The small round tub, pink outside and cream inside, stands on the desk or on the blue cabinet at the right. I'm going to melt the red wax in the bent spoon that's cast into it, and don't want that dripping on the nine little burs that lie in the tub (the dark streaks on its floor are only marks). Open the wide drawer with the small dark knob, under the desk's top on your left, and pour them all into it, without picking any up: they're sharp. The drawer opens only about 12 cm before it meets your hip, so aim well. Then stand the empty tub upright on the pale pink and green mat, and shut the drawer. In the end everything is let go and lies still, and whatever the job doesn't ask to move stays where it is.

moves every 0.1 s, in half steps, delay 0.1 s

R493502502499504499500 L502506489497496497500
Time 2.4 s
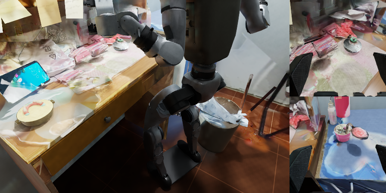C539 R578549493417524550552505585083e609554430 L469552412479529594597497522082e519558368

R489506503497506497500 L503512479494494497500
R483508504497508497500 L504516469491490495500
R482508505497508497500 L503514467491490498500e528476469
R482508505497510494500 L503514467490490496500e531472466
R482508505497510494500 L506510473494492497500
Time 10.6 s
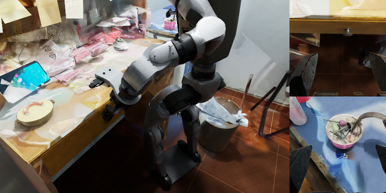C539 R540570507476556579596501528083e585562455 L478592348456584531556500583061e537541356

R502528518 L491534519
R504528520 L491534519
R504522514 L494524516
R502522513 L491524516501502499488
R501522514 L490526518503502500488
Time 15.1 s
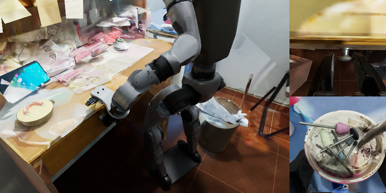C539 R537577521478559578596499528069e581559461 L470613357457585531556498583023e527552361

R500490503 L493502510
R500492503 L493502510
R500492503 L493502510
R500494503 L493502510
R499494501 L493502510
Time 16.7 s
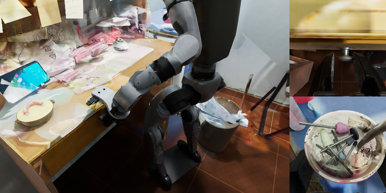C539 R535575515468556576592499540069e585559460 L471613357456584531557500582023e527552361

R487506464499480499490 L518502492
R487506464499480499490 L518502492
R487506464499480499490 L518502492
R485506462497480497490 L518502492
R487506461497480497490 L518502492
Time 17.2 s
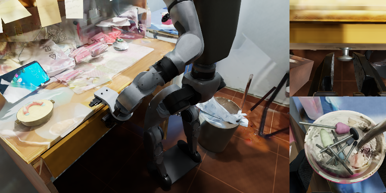C539 R531574508457556571585499552069e588559459 L473613355456584531557500582023e529551361

R488508462497482497490 L518502492
R490510464499482499490 L518502492
R487510464499480499490 L518502492
R487508464499480499490 L518502492
R487506467499482499490 L518502492
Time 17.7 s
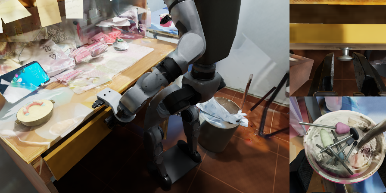C539 R528575501447556564576499564069e591559458 L475613354456584531557500582023e530551361

R491506468499484499490 L518502492
R490508467497482497490 L518502492
R488510465497482497490 L519502491
R488510462497480497490 L519502491
R488510462496480499490 L519502491
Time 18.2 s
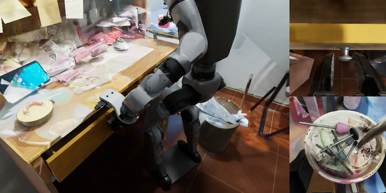C539 R525574494439556556567499574069e592558458 L477613352455584531557500582023e531551361

R491510468497484497490 L518502492
R489510468499484499490 L518502492
R490510467499482499490 L519502491
R488508465499482499490 L519502491
R487508467499482499490 L519502491
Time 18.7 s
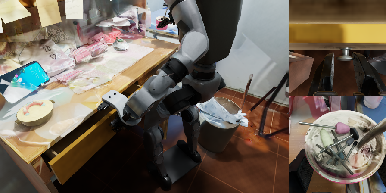C539 R522575488432557547556499583069e593558459 L479613351455584531557500582023e531550361

R489508468499484499490 L519504491
R489506471499484499490 L519502491
R486504468497482500490 L521502492
R486506468497482500490 L521502492
R484506467499482499490 L521502489
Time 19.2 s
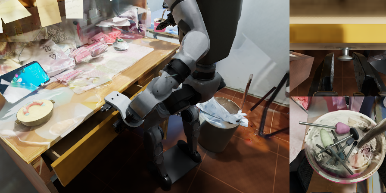C539 R519576481427557536544499590069e593557460 L481613350455584531557500582023e532550360

R486506471499484499490 L519502491
R486506471499484499490 L519502491
R487508469499482499490 L519502491
R486508468499482499490 L519502491
R486508468499482499490 L519504491
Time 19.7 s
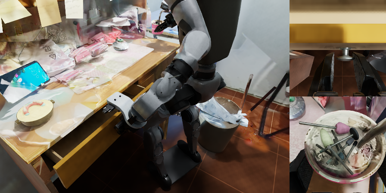C539 R515576475422557526531499595069e592556462 L483613349455584531558500582023e532549360

R486506471497484500490 L519502491
R484508472497484500490 L519502491
R484508472499484499490 L521502492
R483508471499484499490 L522504490
R484508470499482499490 L522504490
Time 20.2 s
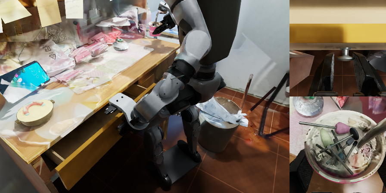C539 R511576468419557515518498598069e590556464 L484613348455584531558500582023e533549360

R486510471497484500490 L519502491
R484508472497484500490 L519502491
R483508474499484499490 L519502491
R482508470499484499490 L519504491
R482508470497484500490 L521504492
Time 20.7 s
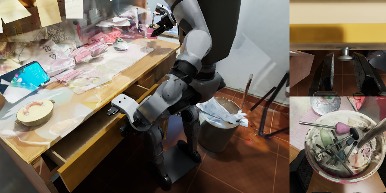C539 R508577462418558504504498600069e587555466 L486613346455584531558500582023e533549360

R483508471496484499490 L521504492
R482506473497484500490 L521504492
R482506473497484500490 L521504492
R482506470497482500490 L521504492
R479506470497482500490 L521504492501498496490
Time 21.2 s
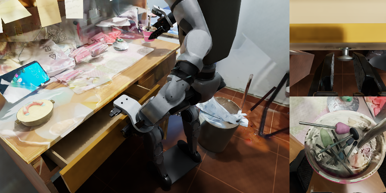C539 R504578456419558493490499600069e583554468 L488613345455584531558501582023e533549360

R480506471497484500490 L518504492
R482506473497486500490 L518502492
R480506474497484500490 L518504492500496494490
R477506471497482500490 L518504492501496496490
R477506471497482500490 L521504492501496496490
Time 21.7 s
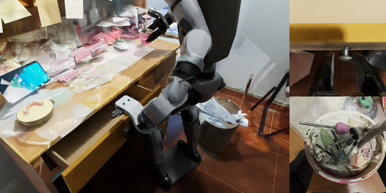C539 R500578450421558482477499597068e578553469 L489613345455583532558501581023e533549360

R482506473497484500490 L521502492
R480506474497486500490 L517502494
R479504473499484501490 L518502492501498496490
R476504470499482501490 L521504492500498494490
R476504473499482501490 L519502491
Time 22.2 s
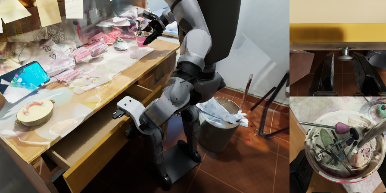C539 R496580445424558471464499593068e572552470 L490613344455583532558501582023e532549360

R478504474497484500490 L518504492500496494490
R479504476497486500490 L519504493501496496490
R476504473497484500490 L521502492
R476504473497482500490 L521502492
R475504474499482501490 L518502492
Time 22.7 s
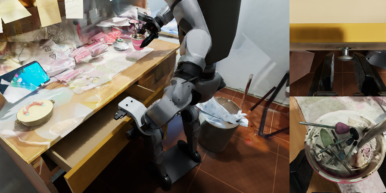C539 R492581439429558461451500587068e566551470 L491613343455583531558501582023e532549359

R476502476499486501490 L518502492
R478502474499484501490 L518502492
R476502473497484500490 L517502494
R475504474497484500490 L517502494
R473504473497482500490 L517502494
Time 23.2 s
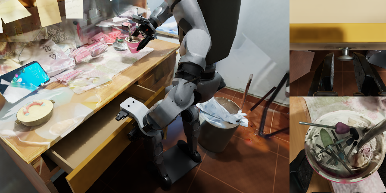C539 R487582433435558451440500580068e559549469 L492613342455583531558501582023e532548359

R478502480499486501490 L517502494
R479504481499488501490 L517502494
R479508478497486500490 L517502494
R476510476497484500490 L517504494
R481508483499488501490 L514502494
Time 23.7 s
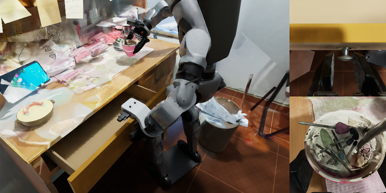C539 R483584429442558444431500572068e553547467 L493613342455584531558501582023e532548359

R488516492 L513502495
R493522493 L514502496
R494522492 L513502495
R497522492 L513502495
R497522494 L513502495
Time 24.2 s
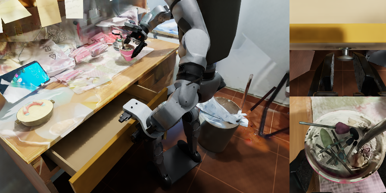C539 R482588428442559443429499571068e551548464 L494613341455584531558501582023e531548359

R498516493 L513504495
R498510493 L511502497
R498506493496500499515 L511502497501498496524
R500506494497500497515 L511504499501498496524
R501504493497500497512 L511504499501498496518
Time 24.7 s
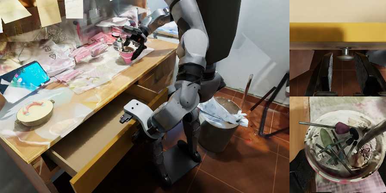C539 R481590428442557442429499570081e550548463 L495613340455584531557500582043e530548359

R503504494 L508502500
R503504494 L508502500
R503504497 L504502501
hold
R511490512 L503478500
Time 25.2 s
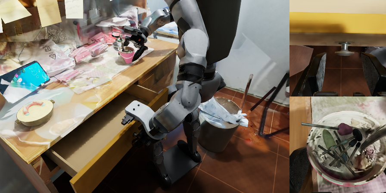C539 R481590427443557442429500570082e552548464 L496613340456584531556499583045e533547359

R524476524 L507458495
R540452536 L500430500501502501511
R549436539e555494547 L489416506501502501511
R551416539e555486547 L485404511503500503519
R549402539 L479402511502500504514
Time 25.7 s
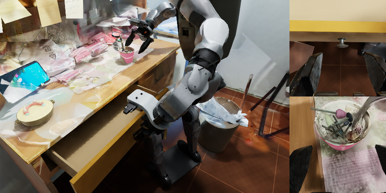C539 R490582436443558442429501571082e560546472 L498599339458585530557499582061e542540358

R557404541500506503500 L481400509502500504520
R570410536497512503500 L482400508502500504514
R558434523497512503500 L487434505502498504507
R537456512497508503500 L490468502
R523470507499506501500 L494490497
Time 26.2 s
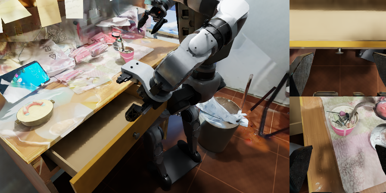C539 R502566444439558445433500575082e572542479 L496583341457584532557498582080e548531357

R523476516500508500500 L495492493
R525478514500508500500 L497492494
R525478514500508500500 L498494496
R522480515499508501500 L497496497
R516484512499506501500 L500498497
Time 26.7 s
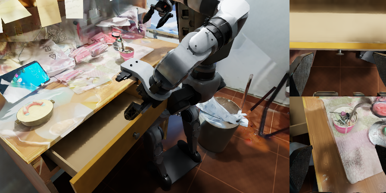C539 R508561446437558448437501578082e577541480 L495582340456584531556499583080e548531357

R516486512501506501500
R516486512
R516488512500506500500
R513488512500506500500
R512490511
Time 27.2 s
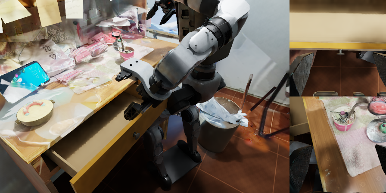C539 R511559448435557450439500579082e581539480 L495582340456584531556499583080e548531357

R512490511500506500500
R512492511
R512492511
R510494509501504499500
R509494508
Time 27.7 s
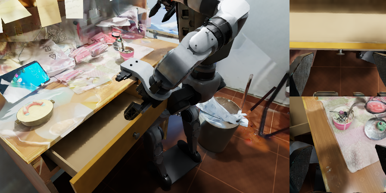C539 R513557449434557451441500581082e584538481 L495582340456584531556499583080e548531357

R509494508501504499500
R509494511
R510496509500506500500
R510496509500506500500
R510494509
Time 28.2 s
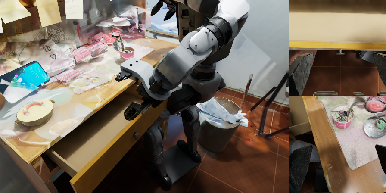C539 R515555450433557452442500582082e585538481 L495582340456584531556499583080e548531357

R509494511
R509496511500506497500
R506496508
R506498505
R503500508
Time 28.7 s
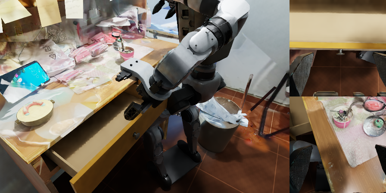C539 R516554450432557453443501582082e587537481 L495582340456584531556499583080e548531357

R502502507
R502502507
R502502507
R500502506
hold
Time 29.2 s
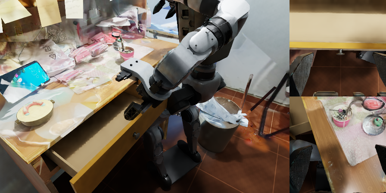C539 R517554451432558454444500583082e587537481 L495582340456584531556499583080e547531356

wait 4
L493502507500504500500e494500497
L472502528504516504500e484502491
L442504561510532507500e465506482
L417504598518548510500e446510476
L407500632523560513500e432512474
L413494659525568514500e421510477
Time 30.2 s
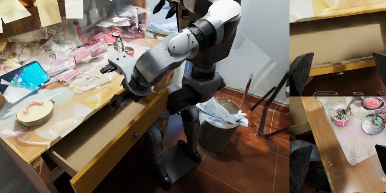C539 R517554451432558454445501583082e587537481 L483582354462579548576498565080e539532353

L428486678528574514500e413508480
L450478687530576511500e406506488
L472472685530576508500e402502495
L496468674527572506500e405498503
L515468656524566503500e413494510
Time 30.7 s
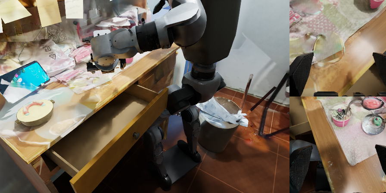C539 R517554451432558454445501583082e587537481 L471576391492566575599498511080e519532350

L528468633521558500500e424492515
L533472606518548501500e436490517
L531476579514536499500e451492515
L521484551511524499500e468496511
L510488531508512500500e483502506
